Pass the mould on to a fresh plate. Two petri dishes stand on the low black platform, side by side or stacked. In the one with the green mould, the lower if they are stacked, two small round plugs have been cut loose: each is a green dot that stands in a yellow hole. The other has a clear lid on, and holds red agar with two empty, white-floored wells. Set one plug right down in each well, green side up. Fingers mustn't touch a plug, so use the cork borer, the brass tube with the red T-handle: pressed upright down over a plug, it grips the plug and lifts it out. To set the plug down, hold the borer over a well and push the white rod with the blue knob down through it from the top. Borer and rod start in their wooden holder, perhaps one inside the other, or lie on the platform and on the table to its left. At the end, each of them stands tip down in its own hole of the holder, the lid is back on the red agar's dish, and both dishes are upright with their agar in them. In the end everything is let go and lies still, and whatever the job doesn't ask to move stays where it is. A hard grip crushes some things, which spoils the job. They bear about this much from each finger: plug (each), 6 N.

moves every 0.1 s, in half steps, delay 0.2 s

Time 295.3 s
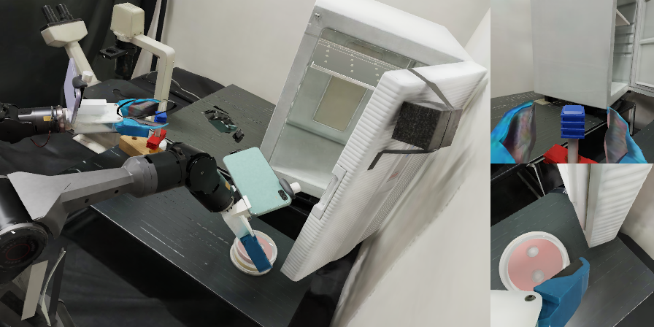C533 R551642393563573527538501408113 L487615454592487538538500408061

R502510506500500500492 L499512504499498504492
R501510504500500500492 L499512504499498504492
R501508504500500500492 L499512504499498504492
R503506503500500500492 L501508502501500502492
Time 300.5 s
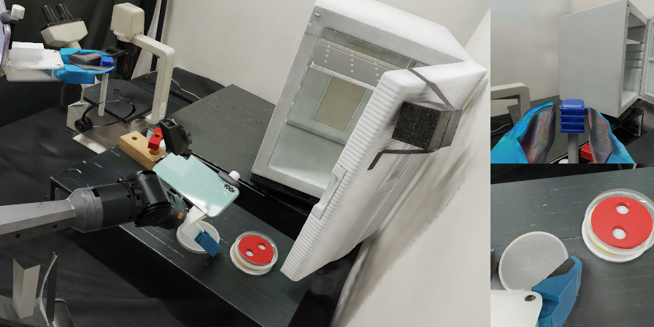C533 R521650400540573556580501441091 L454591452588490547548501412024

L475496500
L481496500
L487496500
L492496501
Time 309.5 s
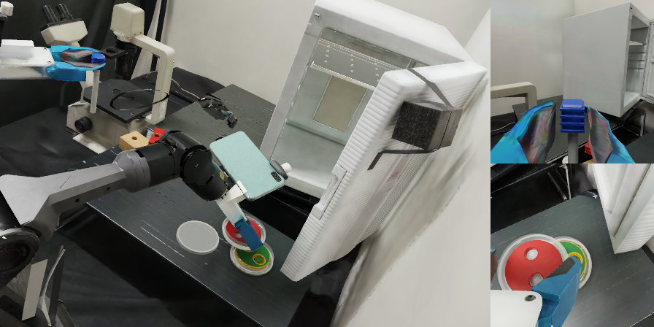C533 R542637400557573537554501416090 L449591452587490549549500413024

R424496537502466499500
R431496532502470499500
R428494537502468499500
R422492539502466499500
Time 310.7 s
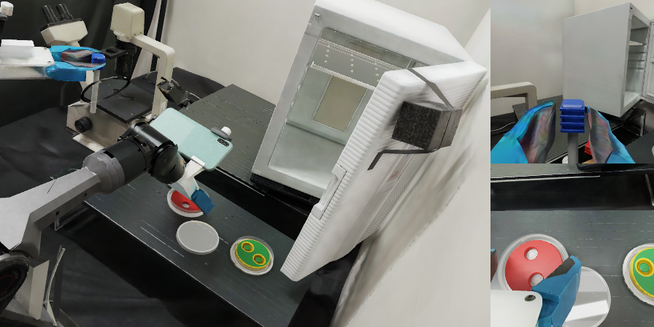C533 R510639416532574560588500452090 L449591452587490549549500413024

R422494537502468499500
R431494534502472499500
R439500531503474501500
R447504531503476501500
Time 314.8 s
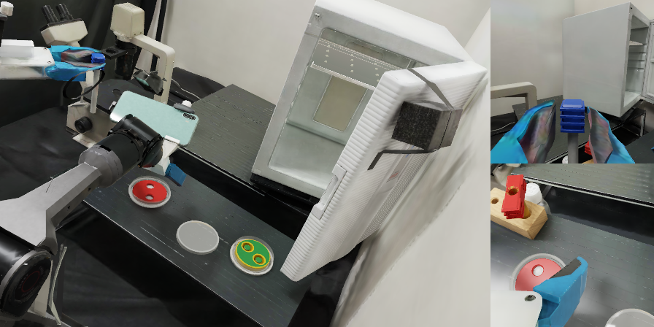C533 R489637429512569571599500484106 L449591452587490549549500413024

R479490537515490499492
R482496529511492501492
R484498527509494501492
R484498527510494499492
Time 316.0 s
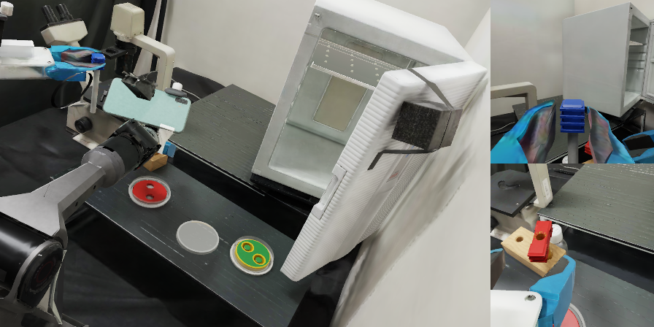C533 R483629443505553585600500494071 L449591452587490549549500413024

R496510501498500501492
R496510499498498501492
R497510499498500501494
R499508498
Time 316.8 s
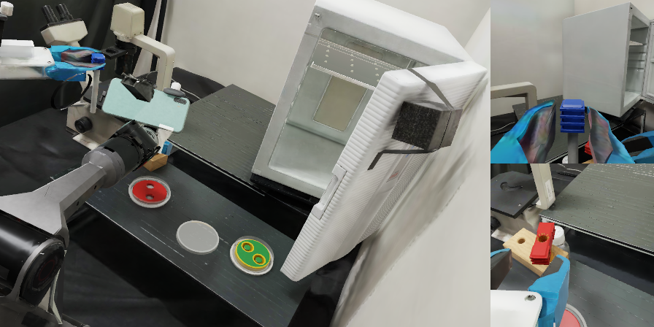C533 R482630444504552585600500495056 L449591452587490549549500413024

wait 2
R500504506
R500508513500498500500
R500516525
R501522534
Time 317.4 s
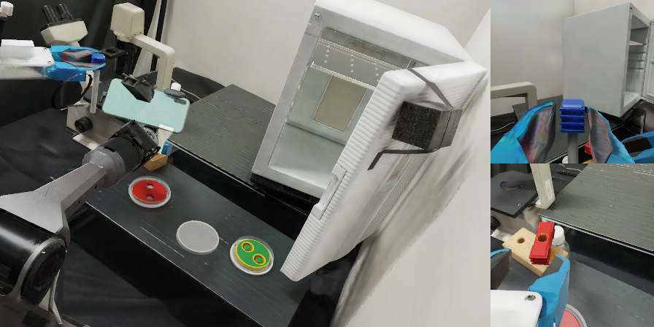C533 R482631445504553585600500495056 L449591452587490549549500413024

R501518534
R500514530502498499500
R498504518
R497498510
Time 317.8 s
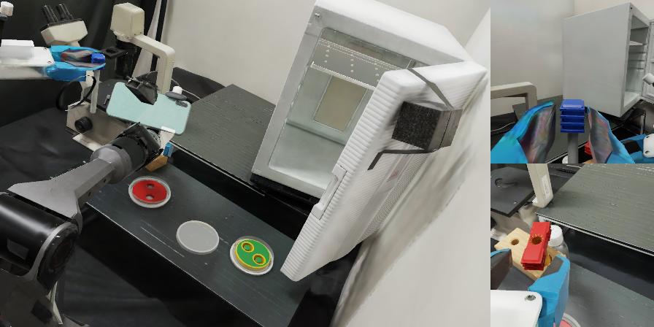C533 R483635449504553585600500496056 L449591452587490549549500413024

R498494505503498501460
R497494503503498501460
R496496501500498500460
R496496501500498500476
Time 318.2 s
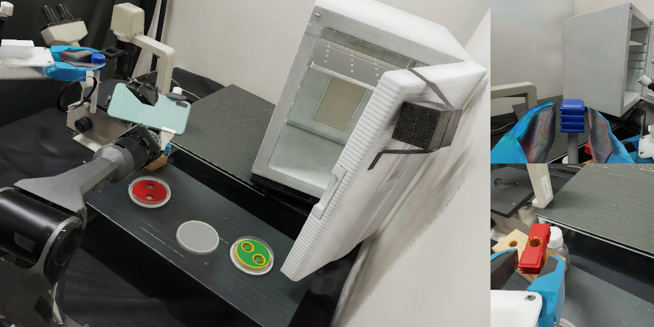C533 R482635451503553585600500497033 L449591452587490549549500413024

R498496501500500500476
R500496500500500500476
R500488500
R500480500
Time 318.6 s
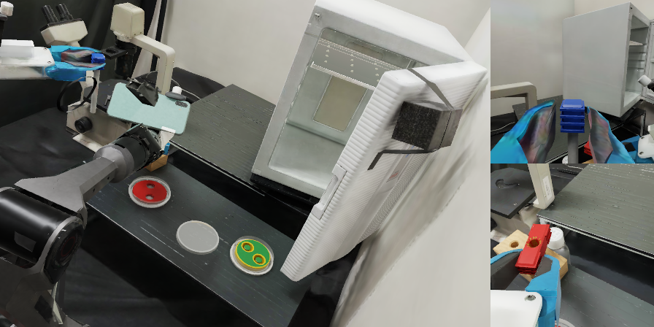C533 R482635451503553585600500497025 L449591452587490549549500413024

R498466501
R498452501
R500442500
R500442500
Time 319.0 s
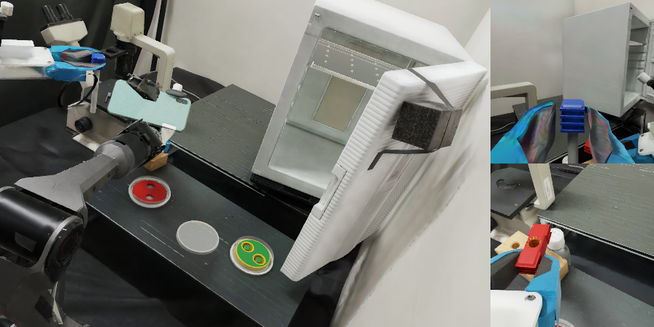C533 R482633451502554584600500497025 L449591452587490549549500413024

R500446500
R502452499
R516468486502506499490
R531482473502512499490
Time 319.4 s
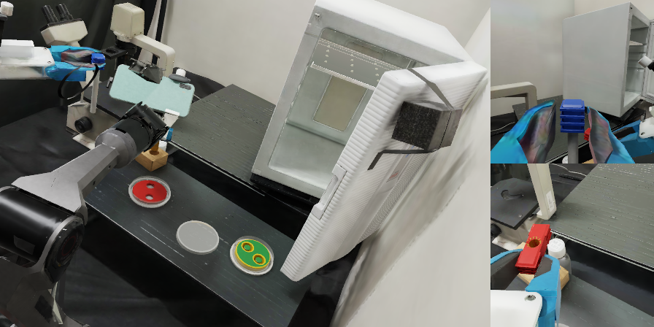C533 R482625451502553585600500497025 L449591452587490549549500413024

R550490455502522499490
R565488444503528501490
R567488443504528501490
R569486441504528501490
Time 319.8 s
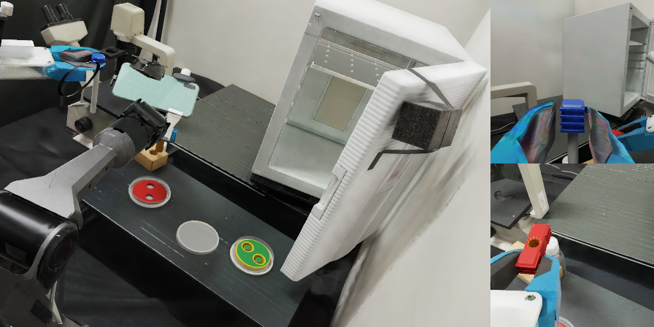C533 R486624447508554584600500491025 L449591452587490549549500413024

R568488439504528499490
R565488442504528499490
R566488439504528499490
R568490439502530499490
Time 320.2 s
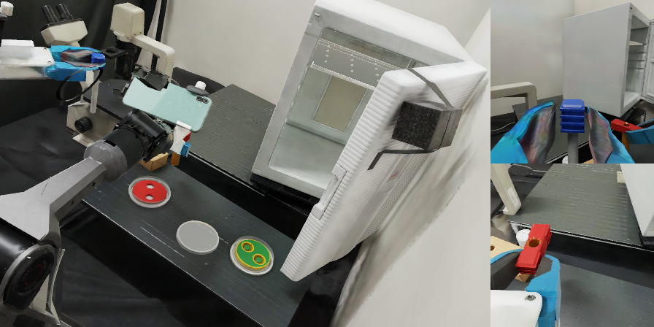C533 R497624438521554581597500475025 L449591452587490549549500413024

R564490440502528499490
R566490439504528499490
R569492436504530499490
R564492440504528499490
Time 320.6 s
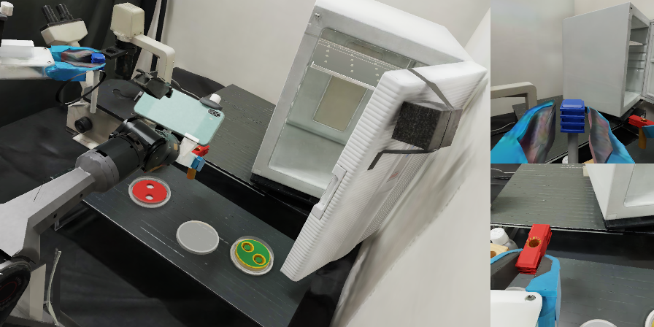C533 R508624429533555577592500461025 L449591452587490549549500413024

R564490440504528499490
R565490438503528497490
R562490441503528497490
R563490438501528497490
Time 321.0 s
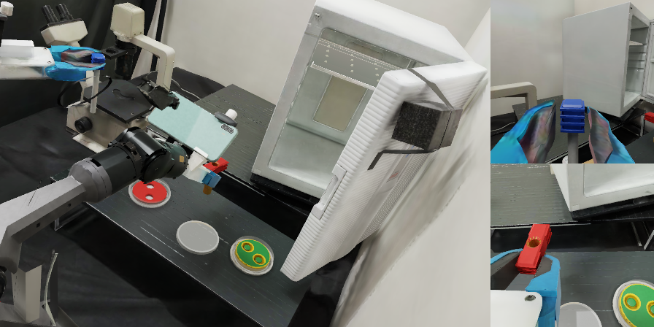C533 R519624420544554571585501447025 L449591452587490549549500413024

R565490438502530499490
R563490438504528499490
R563488438503528497490
R562490441503528497490
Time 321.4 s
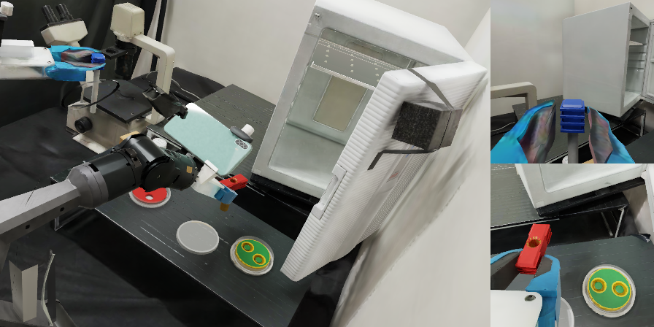C533 R529625410555555563575500434025 L449591452587490549549500413024

R554490448503524497490
R548496454503520497490
R542502462502518495490
R533502472502514495490
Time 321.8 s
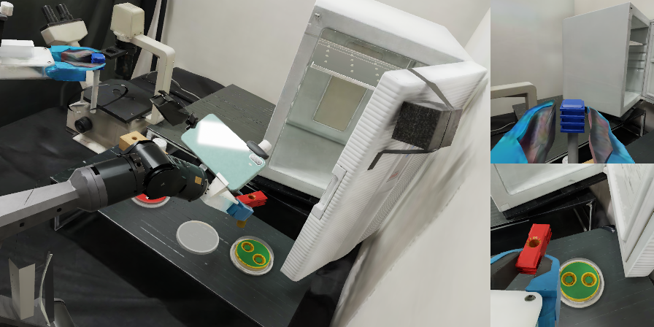C533 R539625401563555554565501424025 L449591452587490549549500413024

R524504483504508494490
R518506490504506494490
R513506495504504494490
R508496499504502494490
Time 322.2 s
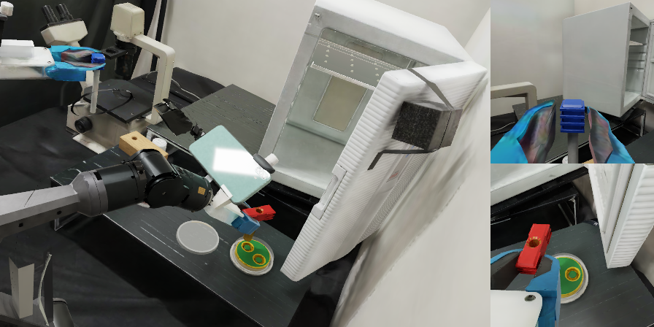C533 R543628397567556549559500419025 L449591452587490549549500413024

R507492502504502494490
R507494502504502494490
R507498502506502494490
R506502500504500494490
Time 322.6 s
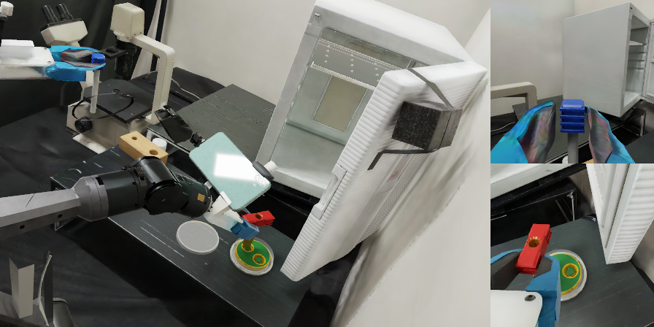C533 R543631396567556548558500419025 L449591452587490549549500413024

R504496501504500494490
R505486502504500494490
R504484501504500494490
R504484501504500494490
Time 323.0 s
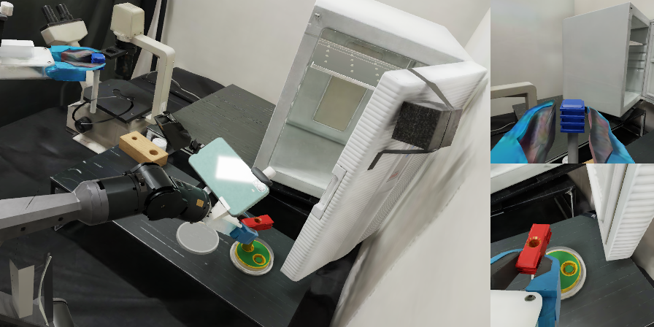C533 R544634396567556548558500419025 L449591452587490549549500413024

R504484501504500494490
R504484501504500494490
R503486501504500494490
R503488501
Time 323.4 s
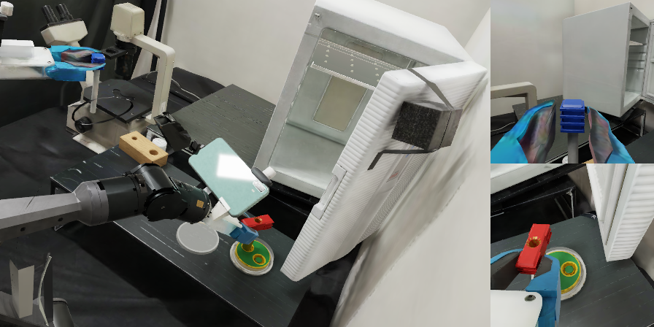C533 R544633396567556549559500419025 L449591452587490549549500413024

R502492499
hold
hold
hold
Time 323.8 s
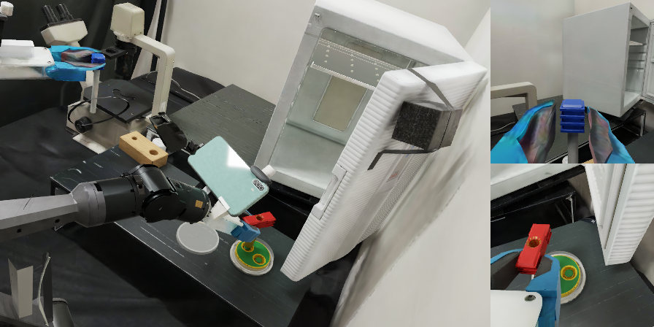C533 R544632396568553550559500419025 L449591452587490549549500413024

hold
R500502500
R500504500
R500506500
R500508500
R500508500
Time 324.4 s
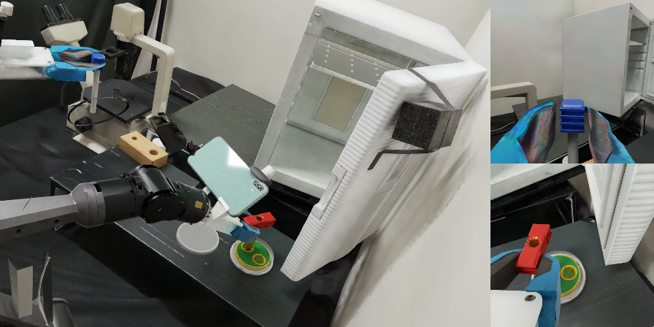C533 R544632396568553550559500419025 L449591452587490549549500413024

R501508502
R501508502
R499508503
R499508503
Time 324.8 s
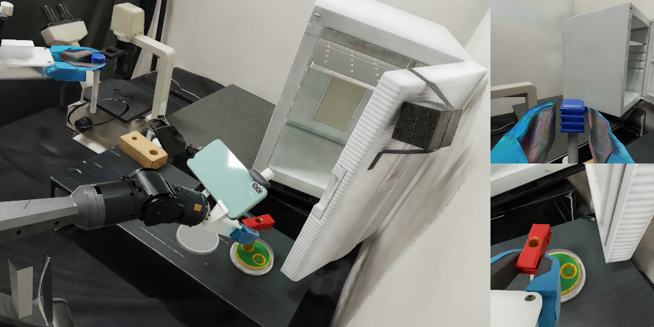C533 R544634396568553550559500419025 L449591452587490549549500413024

R499510503
R499512503
R500514500
R500518500
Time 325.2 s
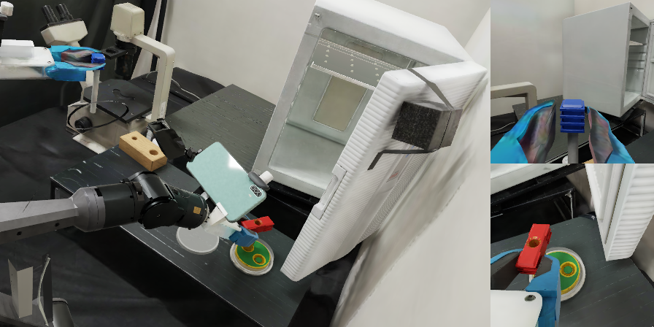C533 R544635396569553550558500419025 L449591452587490549549500413024

R498524501
R496530501
R494536500
R492528501496500506490
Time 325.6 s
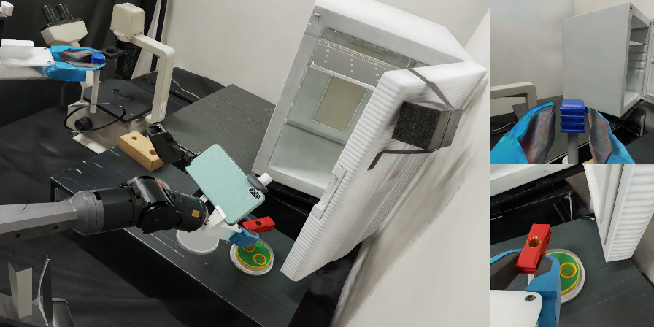C533 R545635396570551550558501419025 L449591452587490549549500413024

R491522499494500506490
R490512497494500508490
R492504496494500508490
R493506498494498508490
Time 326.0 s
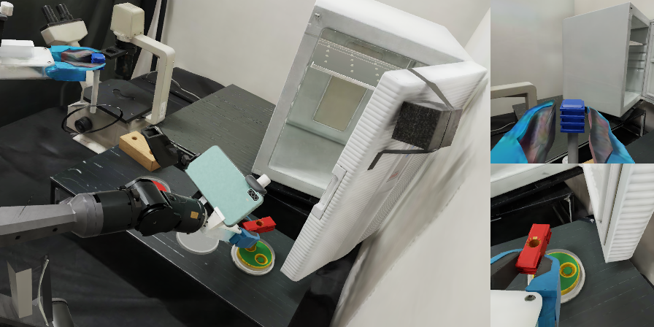C533 R546636397571550550558501418025 L449591452587490549549500413024

R494506500496498506490
R496506501
R498508501
R498508501
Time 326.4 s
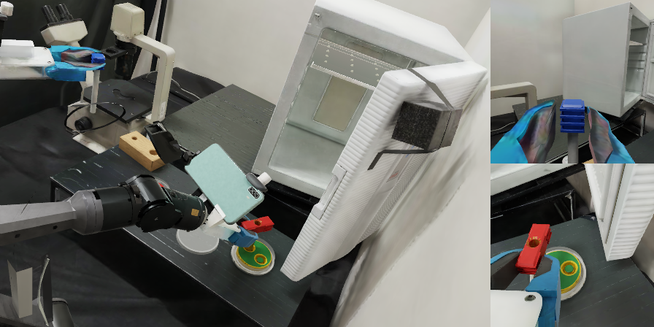C533 R544635396569552550558501419025 L449591452587490549549500413024

R498506501
R498506501
R498506501
R500506500
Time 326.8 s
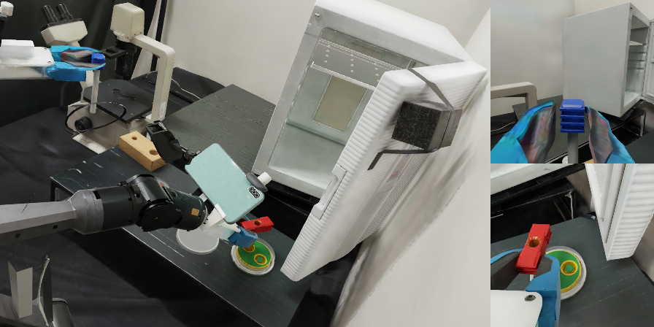C533 R544635396569552550558500419025 L449591452587490549549500413024

R500506500
R498506501
R498504501
R500504500
R499504498
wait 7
R500504500
R500506500
R498510501
R498514501
R499514498
R502508499
R500508500
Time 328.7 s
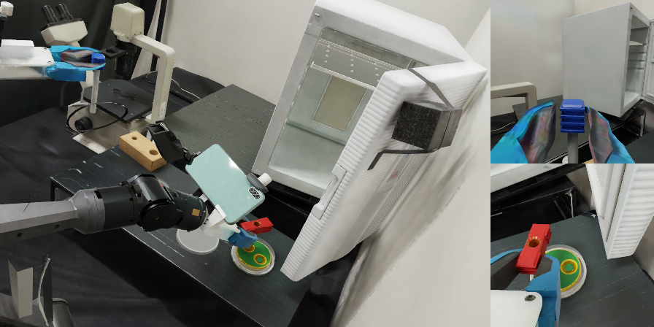C533 R544636396569553550558501419025 L449591452587490549549500413024

R500508500
R500508500
R500508500
R497508499
R497506499
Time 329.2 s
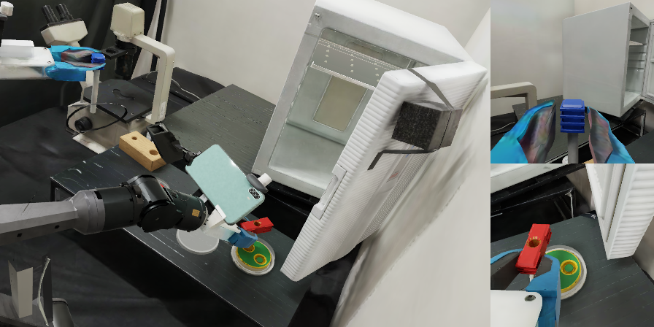C533 R544636396569552550558501419025 L449591452587490549549500413024

R497506499
R497506499
R497506499
R497506499
R497506499
R499506498
R499504498
R499504498
R499504498
R499504498
R497504499
R497504499
R497504499
R498500501
R500498500
R503492501
R503486503
R506478504
R506468506
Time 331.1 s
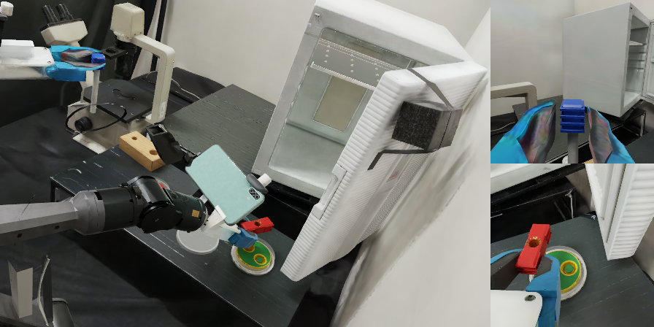C533 R545636397569552550558501419025 L449591452587490549549500413024

R508454506
R508440506
R510422505504502494490
R513404508506502492490
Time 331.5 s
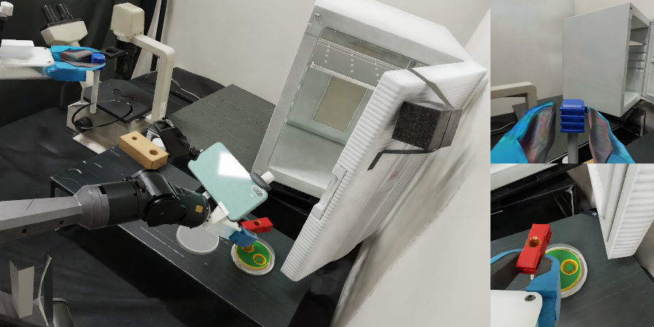C533 R544636396567556549559501419025 L449591452587490549549500413024

R516408509509502489490
R517424511510500486490
R515440512511500488490
R514446510511500488490
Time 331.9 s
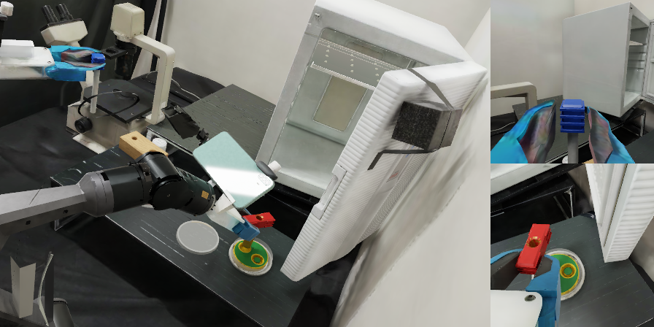C533 R544631396566559547558500419025 L449591452587490549549500413024

R515446512511500488490
R515444512511500488490
R514450510509500489490
R513462506507500489490
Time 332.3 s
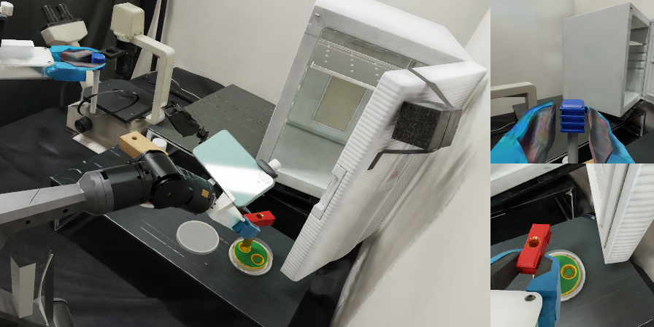C533 R544630396566558548559500419025 L449591452587490549549500413024

R508478504504502494490
R504488501
R500494500
hold
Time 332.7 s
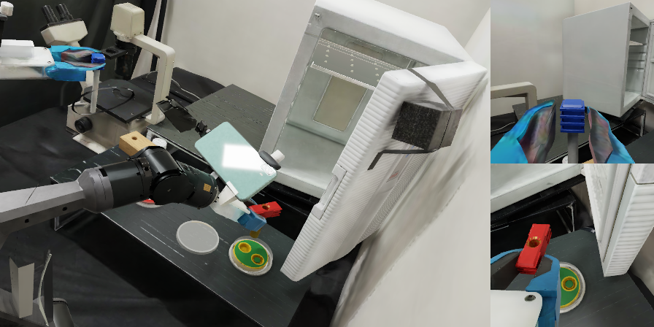C533 R545625397568554549558500419025 L449591452587490549549500413024

hold
hold
hold
hold
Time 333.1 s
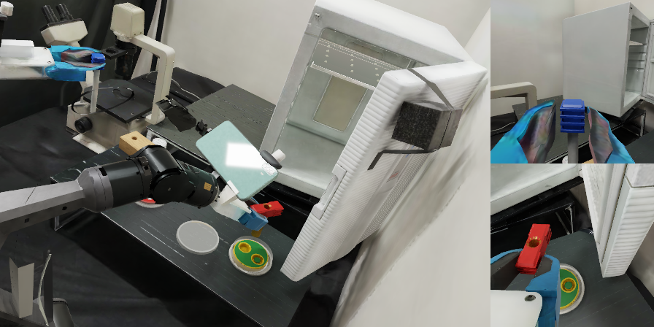C533 R546624397569554549558501418025 L449591452587490549549500413024

hold
R484506503497494503490 L500500500500500500490
R468510507494488508490
R442512516491476511490
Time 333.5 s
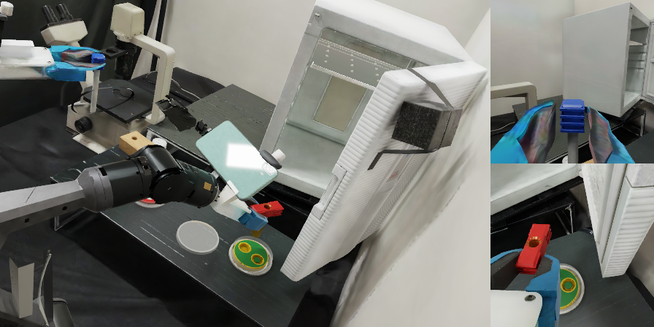C533 R546624397569554549558501418025 L449591452587490549549500413024

R420512525489468517490
R431510519492472513490
R427504521493470511490 L512498492500502500490
R422500525496466508490 L523496481500506500490
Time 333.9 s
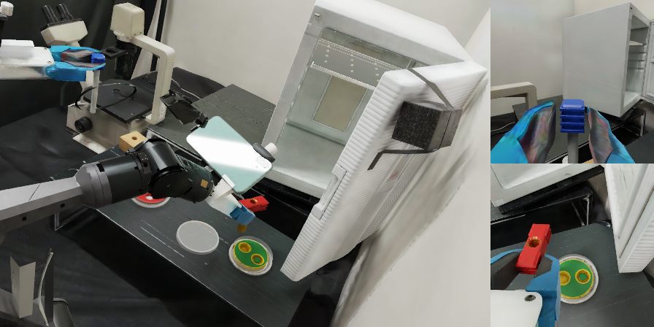C533 R537625400559560554567501426025 L449591452587490549549500413024

R431498521498470505490 L524496483
R426498523499468504490 L541492471500510500490
R420502525500464506490 L558488459502514499490
R431502521499468504490 L553488463502512499490
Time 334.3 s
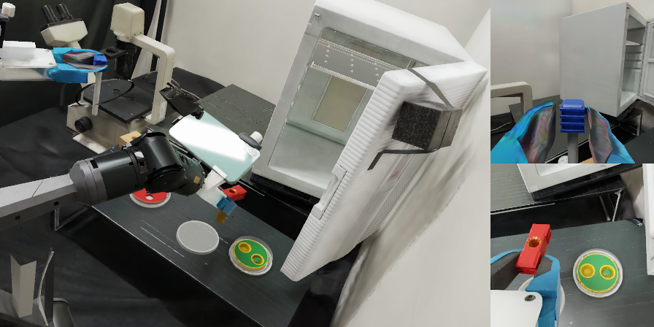C533 R527625404547563562579502438025 L452591451588490547547500412024

R424506526499466504490 L556488460502514499490
R417508528501462504490 L562486458501514497490
R428508525503468503490 L553484463501512497490
R420512525505464502490 L557484457501514497490
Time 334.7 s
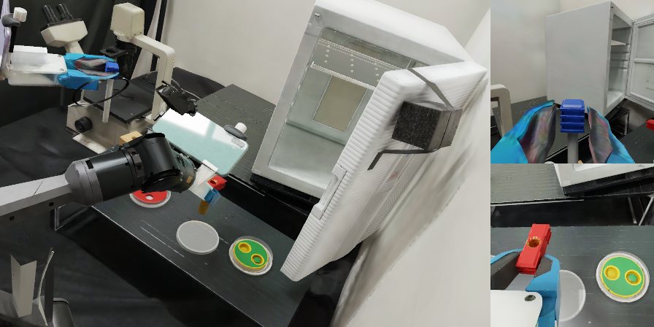C533 R516625407535564569588503453025 L460590445591490541541500409024

R412514528508462504490 L562482453501516497490
R427514521506468504490 L552484461501514496490
R423506522509466501490 L557486455501514497490
R419500523513464500490 L564484451501516497490
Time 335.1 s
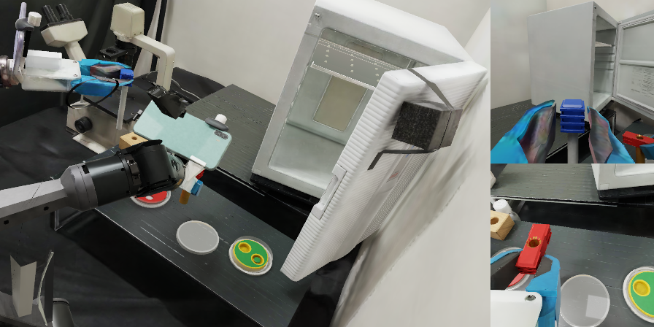C533 R505626411522561576595504470025 L469589438594490534534500406024

R432500519511470501490 L553484459501514497490
R438502517511474501490 L555486456501516497490
R444504515513476500490 L562486452501516497490
R453506512511482501490 L553488457501514497490
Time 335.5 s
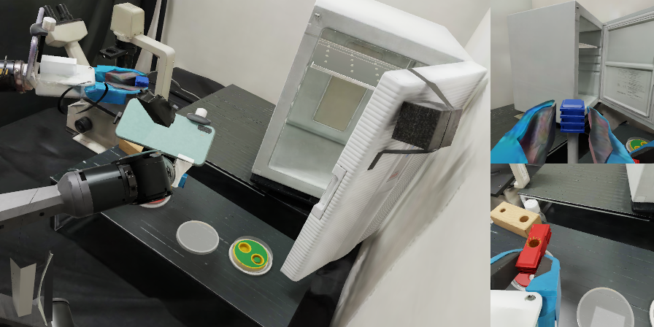C533 R496625414510557582599503486025 L478588432596489527527500404024

R463512508507486502490 L549490458501514497490
R472518505506490504490 L546488461501512496490
R477520506504492505490 L546486461501512496490
R480514505503494503490 L532488470501508497490
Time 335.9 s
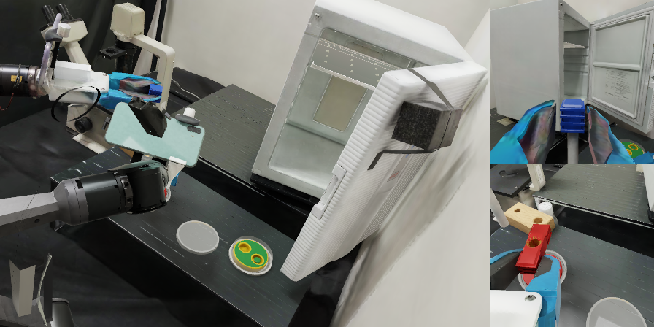C533 R491627416504553585600502494025 L486588427597489520520499402024

R487516505503496503490 L524496477499508498490
R491518505 L520502478501506497490
R491522503 L521506480501506497490
R489514504 L516504484
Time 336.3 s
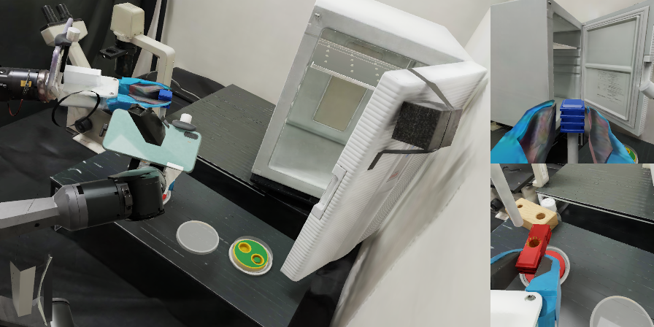C533 R490630416503553585600502495025 L491587423598488516516499401024

R489506504 L509506489
R489500506 L505508490
R489498506 L505514490
R489498504 L505522490
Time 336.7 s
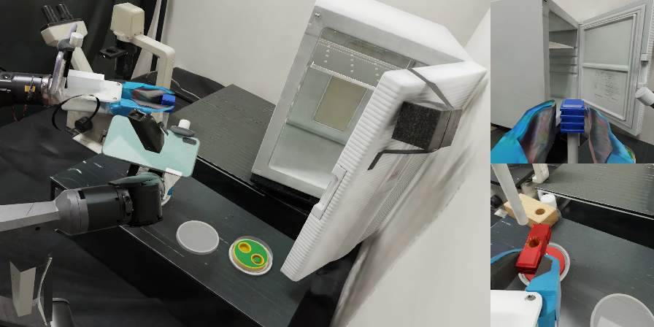C533 R490633416503553585600502496025 L492588422598488514514499401024

R489498504504498505490 L506522492
R490500501 L504516492
R490500501 L504510494
R494500500 L504506494
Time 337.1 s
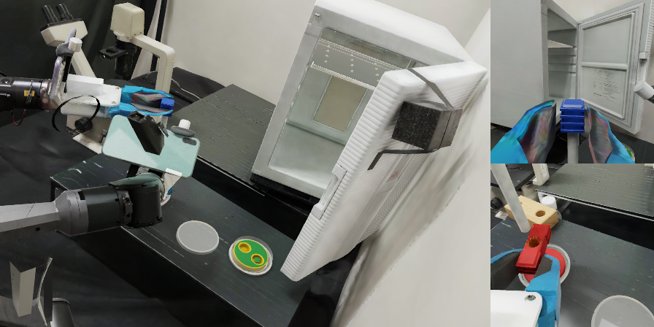C533 R489632416502552585600503496025 L492591421598487514514499401024

R496500499 L504504494
R496502499 L504504494
L504506494
L504506494
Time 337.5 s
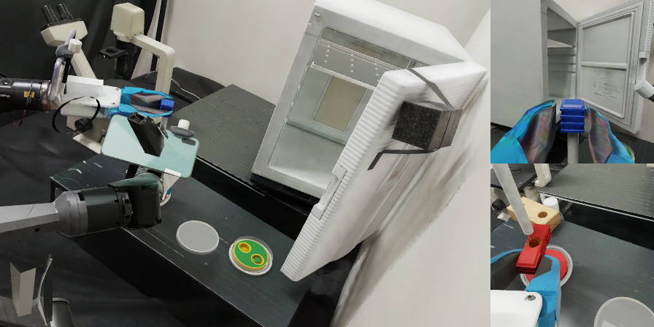C533 R489632417501551586600504496025 L492591421598487514514499401024

L503504497
hold
hold
hold
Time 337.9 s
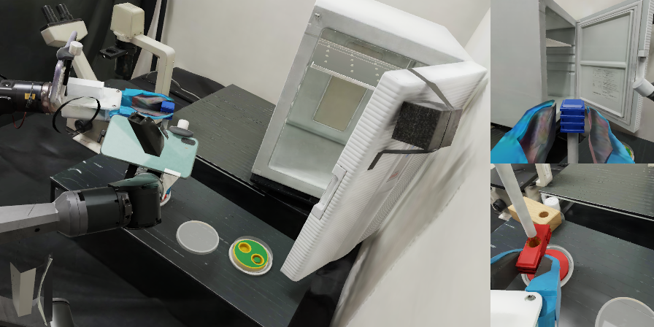C533 R488632417501551586600504497025 L493592421598487513513500401024

hold
L499502498
R500504500 L499504498499500503490
R500508500 L499510498
R501510502 L499514498498500507490
R501506502 L499520498498500507490
R503502503 L499524498498500507490
R505498502 L500524500
